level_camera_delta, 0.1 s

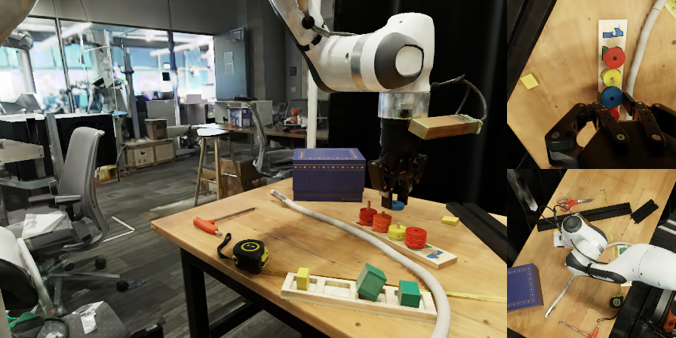R 278 234 636, -1 100 1, -90 0 -43, 36. Camera 316, -1 24 97, 100 4 0

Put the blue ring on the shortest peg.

R510498460499500500465
